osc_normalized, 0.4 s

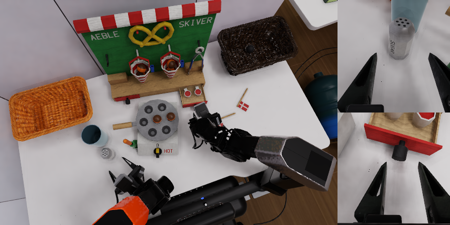R 327 -162 39, 79 -5 -61, 6 -98 16, 37. L 235 195 60, 85 46 -25, 48 -87 4, 63. Camera 158 28 845, 26 -9 -96, -33 -95 0

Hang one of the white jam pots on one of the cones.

[0.166, -0.216, 0.076, 0.108, 0.143, 0.613, 0.08, 0.000, 0.000, 0.000, 0.000, 0.000, 0.000, -0.37]
